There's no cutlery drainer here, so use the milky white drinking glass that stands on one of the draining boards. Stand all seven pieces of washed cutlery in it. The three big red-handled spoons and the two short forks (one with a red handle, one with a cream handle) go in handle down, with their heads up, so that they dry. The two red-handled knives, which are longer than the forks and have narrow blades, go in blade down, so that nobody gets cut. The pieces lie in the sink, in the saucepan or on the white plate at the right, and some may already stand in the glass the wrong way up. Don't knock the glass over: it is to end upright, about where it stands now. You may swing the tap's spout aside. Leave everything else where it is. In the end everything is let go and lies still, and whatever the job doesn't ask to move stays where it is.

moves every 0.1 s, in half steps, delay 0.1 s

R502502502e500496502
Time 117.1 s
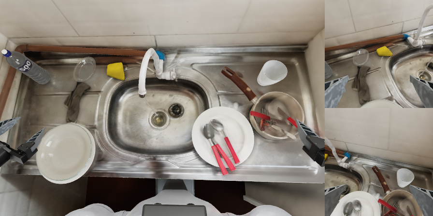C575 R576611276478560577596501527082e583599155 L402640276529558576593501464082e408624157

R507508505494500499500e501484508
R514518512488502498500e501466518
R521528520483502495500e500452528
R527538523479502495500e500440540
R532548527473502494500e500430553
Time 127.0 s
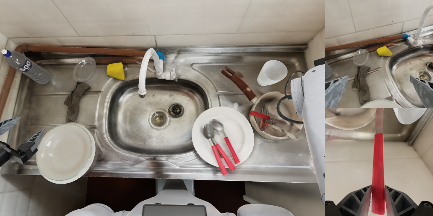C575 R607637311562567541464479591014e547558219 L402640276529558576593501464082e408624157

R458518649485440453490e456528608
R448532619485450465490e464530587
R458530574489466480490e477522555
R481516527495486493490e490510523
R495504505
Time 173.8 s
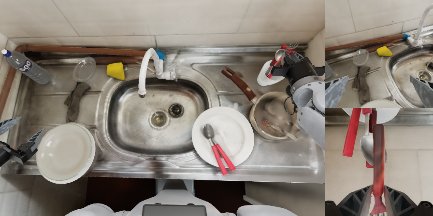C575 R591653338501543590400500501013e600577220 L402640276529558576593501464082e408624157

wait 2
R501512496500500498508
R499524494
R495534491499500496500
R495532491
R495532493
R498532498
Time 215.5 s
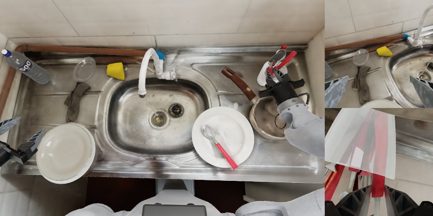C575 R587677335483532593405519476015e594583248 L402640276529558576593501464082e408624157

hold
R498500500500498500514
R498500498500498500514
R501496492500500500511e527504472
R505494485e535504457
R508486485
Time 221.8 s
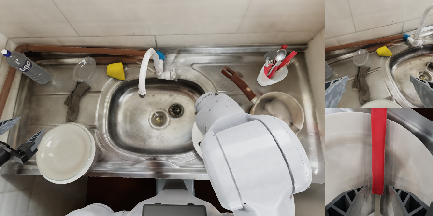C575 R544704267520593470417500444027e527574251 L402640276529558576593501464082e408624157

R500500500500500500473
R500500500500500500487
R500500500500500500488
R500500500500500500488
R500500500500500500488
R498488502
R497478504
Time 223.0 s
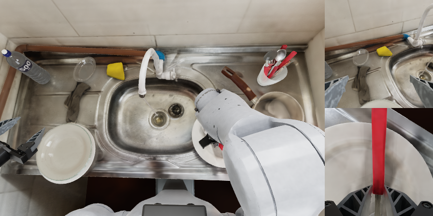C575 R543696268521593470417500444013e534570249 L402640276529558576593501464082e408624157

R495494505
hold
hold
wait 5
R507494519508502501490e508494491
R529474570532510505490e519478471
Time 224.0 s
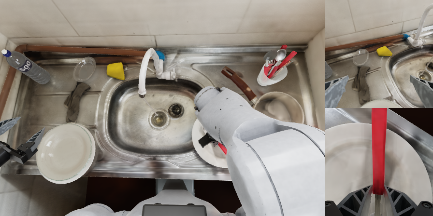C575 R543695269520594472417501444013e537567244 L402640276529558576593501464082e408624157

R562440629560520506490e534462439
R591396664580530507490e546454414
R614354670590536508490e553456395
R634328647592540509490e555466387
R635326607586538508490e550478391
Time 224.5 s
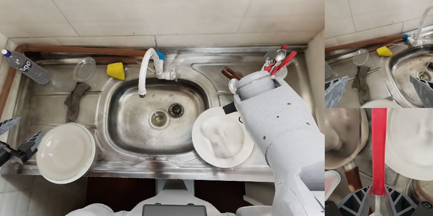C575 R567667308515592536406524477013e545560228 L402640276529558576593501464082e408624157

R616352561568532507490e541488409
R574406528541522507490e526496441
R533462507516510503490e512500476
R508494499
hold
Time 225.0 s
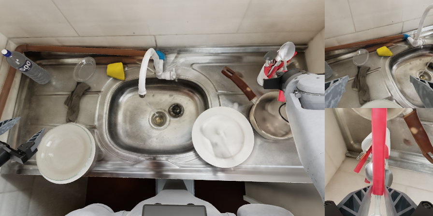C575 R583647317519577561403525500013e553557213 L402640276529558576593501464082e408624157

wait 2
R506500503502500500490e508500501
R512500516510498504490e528500502
R524500530519496507490e556504505
R530506537525494510490e580508509
R534512540528494515490e597518512
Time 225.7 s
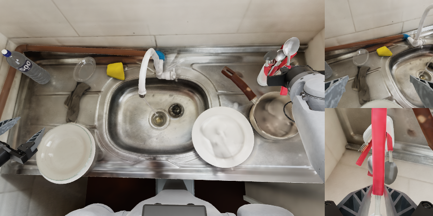C575 R587645323515568571403522499013e562559214 L402640276529558576593501464082e408624157

R534516538532496517490e608526511
R533520534533498520490e612536512
R526526526533498523490e608546511
R521530520529500523490e595550511
R516528513525502520490e579548511
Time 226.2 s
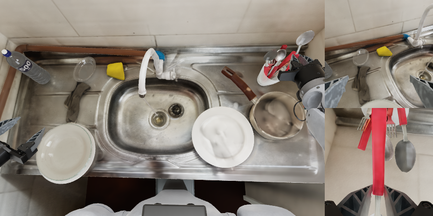C575 R594648332503544590400508500013e585566216 L402640276529558576593501464082e408624157

R511524506520502515490e560542508
R508518501511502510490e538528504
R502512498503500507490e516512501
R500504498
hold
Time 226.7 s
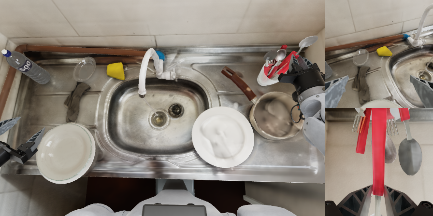C575 R595651333500536593400500501013e596573218 L402640276529558576593501464082e408624157

hold
hold
R504508501500500500508
R506516501
R504528501
R502532500
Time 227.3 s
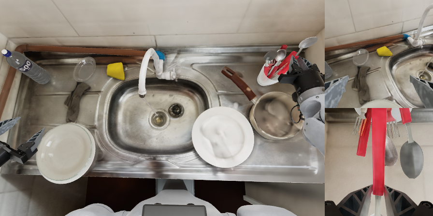C575 R596654333500535594400500501013e597574219 L402640276529558576593501464082e408624157

R500534498
R498532500
R498532500
R500522500
R500524500
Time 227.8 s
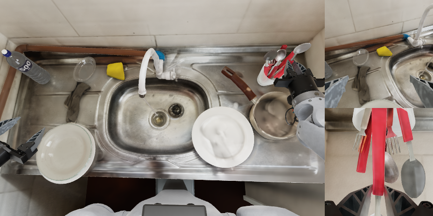C575 R596661333501536593400500501013e599577224 L402640276529558576593501464082e408624157

R500524502
R498528500
R498526500
R498524500
R500522500
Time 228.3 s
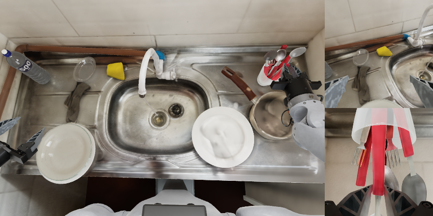C575 R596667333501535593400500501013e601580228 L402640276529558576593501464082e408624157

R500518500
R500512500
R498510502
R498510502
R500512502
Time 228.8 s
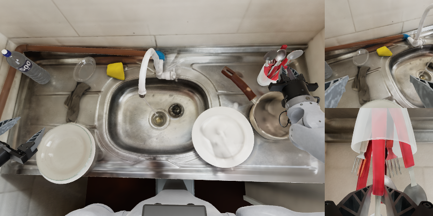C575 R596670333501536593400500501013e602581230 L402640276529558576593501464082e408624157

R500512502
R500510502
R498510502
R500510502
R500510502
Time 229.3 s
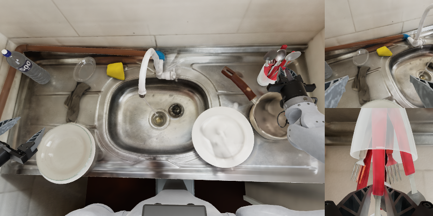C575 R596672334500536593400500501014e603583232 L402640276529558576593501464082e408624157

R500508502
R500508502
R500510502
R500510502e512514498
R500510502e513514496
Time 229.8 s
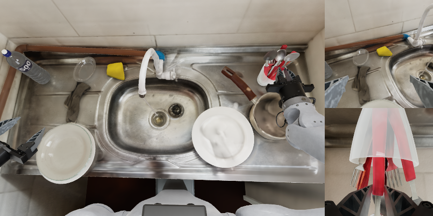C575 R596675334500536593400500500014e604585234 L402640276529558576593501464082e408624157

R500510500
R500508500
R500506500
hold
hold
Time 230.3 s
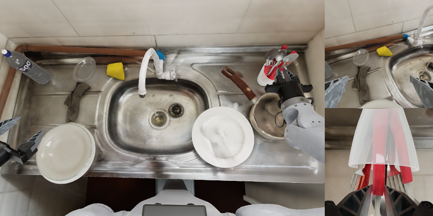C575 R596676334500535594400500501014e605586234 L402640276529558576593501464082e408624157

hold
R500502498498502500514
R498500498498502500514
R498492489500500500509
R499484480
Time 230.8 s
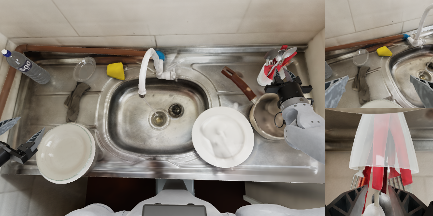C575 R596676333501536593400500501027e605586233 L402640276529558576593501464082e408624157

R500482476
R499482480
R500478486e499488471
R500472488e497486467
R500468490
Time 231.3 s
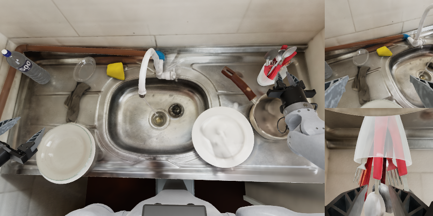C575 R596672328501536593400500501027e603582228 L402640276529558576593501464082e408624157

R501474492
R501486496
R500494498
hold
hold
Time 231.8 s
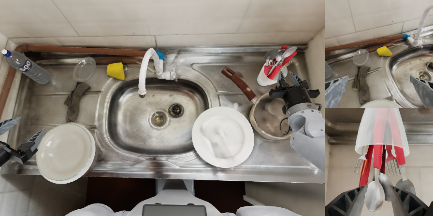C575 R596668327501536593400500501027e601579222 L402640276529558576593501464082e408624157

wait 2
R500494490e493492491
R497478467498498498500e481474467
R497460441e463456437
R502446425e452452417
R505448428504502501500e453462413
R506462450e466478436
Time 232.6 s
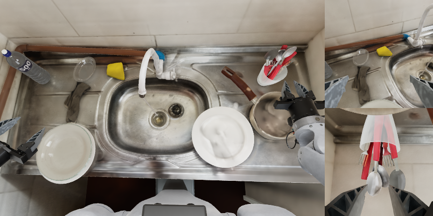C575 R595661313500537593400500500027e596573212 L402640276529558576593501464082e408624157

R503480480e484490471
R501492496
hold
hold
hold
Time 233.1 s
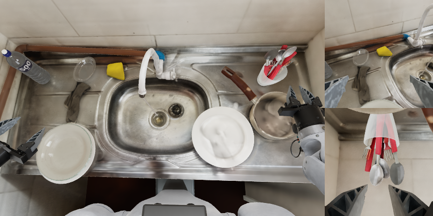C575 R596658310501536593400500501027e592570206 L402640276529558576593501464082e408624157

hold
hold
hold
hold
hold
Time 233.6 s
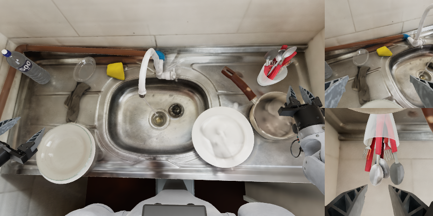C575 R596658310501536593400500501027e592570206 L402640276529558576593501464082e408624157

hold
hold
hold
hold
hold
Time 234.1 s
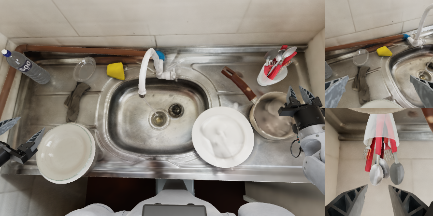C575 R596658310501536593400500501027e592570206 L402640276529558576593501464082e408624157

done
